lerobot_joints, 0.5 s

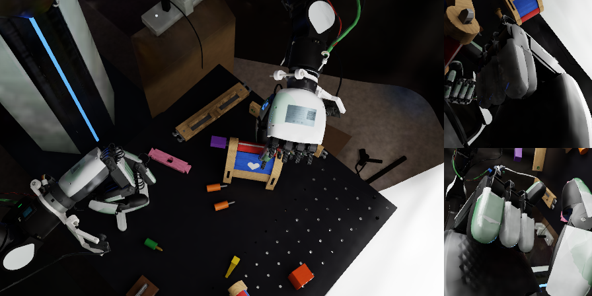R joints -62 -61 66 -44 86 -96, 358 -91 107, 26 62 -74, 18 -78 -59, 21, tips 38 95 69, 39 49 74, 23 74 4, 40 72 -8, 55 70 -19. L joints 23 -60 79 76 -33 -21, 462 108 124, -38 -49 -79, 67 -73 13, 16, tips 18 -92 79, 18 -48 81, 14 -73 18, 31 -73 7, 48 -74 -3. Camera 647 -201 913, -28 30 -91, 73 68 0
{"right_j1.pos": -61.7, "right_j2.pos": -60.8, "right_j3.pos": 66.0, "right_j4.pos": -43.8, "right_j5.pos": 86.2, "right_j6.pos": -96.0, "right_grip.pos": 22, "right_thumb_x.pos": 38.1, "right_thumb_y.pos": 95.4, "right_thumb_z.pos": 69.5, "right_index_x.pos": 39.4, "right_index_y.pos": 48.8, "right_index_z.pos": 73.6, "right_middle_x.pos": 22.8, "right_middle_y.pos": 74.5, "right_middle_z.pos": 3.8, "right_ring_x.pos": 40.0, "right_ring_y.pos": 72.2, "right_ring_z.pos": -7.7, "right_little_x.pos": 55.1, "right_little_y.pos": 70.5, "right_little_z.pos": -19.5, "left_j1.pos": 23.1, "left_j2.pos": -60.0, "left_j3.pos": 79.3, "left_j4.pos": 75.5, "left_j5.pos": -32.9, "left_j6.pos": -21.2, "left_grip.pos": 17, "left_thumb_x.pos": 18.3, "left_thumb_y.pos": -91.6, "left_thumb_z.pos": 79.2, "left_index_x.pos": 17.7, "left_index_y.pos": -47.8, "left_index_z.pos": 81.3, "left_middle_x.pos": 14.2, "left_middle_y.pos": -73.1, "left_middle_z.pos": 17.6, "left_ring_x.pos": 30.8, "left_ring_y.pos": -73.5, "left_ring_z.pos": 7.4, "left_little_x.pos": 47.7, "left_little_y.pos": -73.6, "left_little_z.pos": -3.0}

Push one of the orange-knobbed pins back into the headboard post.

{"right_j1.pos": -48.4, "right_j2.pos": -65.5, "right_j3.pos": 74.6, "right_j4.pos": -63.8, "right_j5.pos": 78.1, "right_j6.pos": -84.3, "right_grip.pos": 30, "right_thumb_x.pos": 38.2, "right_thumb_y.pos": 94.6, "right_thumb_z.pos": 69.3, "right_index_x.pos": 39.4, "right_index_y.pos": 49.6, "right_index_z.pos": 73.3, "right_middle_x.pos": 23.3, "right_middle_y.pos": 74.6, "right_middle_z.pos": 4.4, "right_ring_x.pos": 40.0, "right_ring_y.pos": 72.2, "right_ring_z.pos": -7.7, "right_little_x.pos": 55.1, "right_little_y.pos": 70.5, "right_little_z.pos": -19.5, "left_j1.pos": 23.1, "left_j2.pos": -60.0, "left_j3.pos": 79.4, "left_j4.pos": 75.5, "left_j5.pos": -33.0, "left_j6.pos": -21.2, "left_grip.pos": 0, "left_thumb_x.pos": 18.3, "left_thumb_y.pos": -92.0, "left_thumb_z.pos": 79.3, "left_index_x.pos": 17.7, "left_index_y.pos": -47.9, "left_index_z.pos": 81.3, "left_middle_x.pos": 14.2, "left_middle_y.pos": -73.1, "left_middle_z.pos": 17.7, "left_ring_x.pos": 30.8, "left_ring_y.pos": -73.5, "left_ring_z.pos": 7.4, "left_little_x.pos": 47.7, "left_little_y.pos": -73.6, "left_little_z.pos": -3.0}
